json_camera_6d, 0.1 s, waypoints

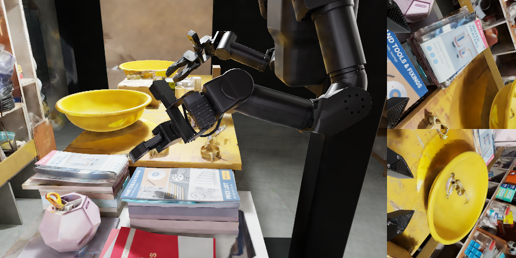R -105 -244 1339, -73 66 -18, -62 -53 58, 53. L -147 78 820, -64 50 58, 57 -21 80, 99. Camera 459, 1 -93 -37
{"right": {"position": [-0.105, -0.244, 1.339], "rotation": [-0.290, -0.533, -0.795, -0.622, -0.526, 0.580], "gripper": 0.053}, "left": {"position": [-0.147, 0.078, 0.820], "rotation": [-0.517, -0.842, 0.151, 0.567, -0.205, 0.798], "gripper": 0.099}}

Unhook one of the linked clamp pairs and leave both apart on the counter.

{"right": {"position": [-0.089, -0.210, 1.306], "rotation": [-0.189, -0.455, -0.870, -0.698, -0.561, 0.445], "gripper": 0.043}, "left": {"position": [-0.143, 0.068, 0.840], "rotation": [-0.475, -0.844, 0.251, 0.653, -0.147, 0.743], "gripper": 0.099}}
